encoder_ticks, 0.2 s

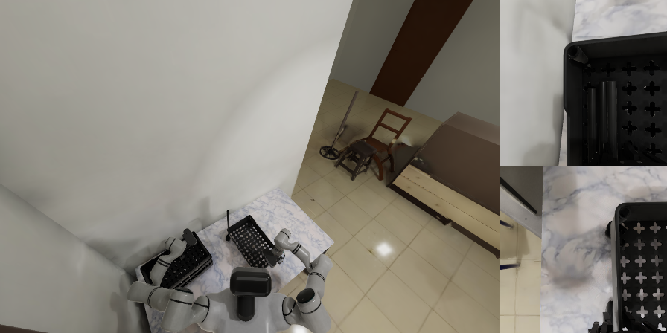R joints 43 97 -114 -90 -127 -101 103, 303 -181 96, 0 0 -100, 81 59 0, 24. L joints -14 -83 92 105 140 99 -154, 313 406 132, 21 19 -96, -71 -64 -29, 23. Camera -114 7 1340, 70 -1 -71, 1 -100 3
2542,3149,751,1018,605,897,3219,24,1893,1102,3099,3243,3639,3176,300,23

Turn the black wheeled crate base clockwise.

2542,3149,751,1018,605,897,3220,0,1891,1104,3091,3242,3605,3198,300,23
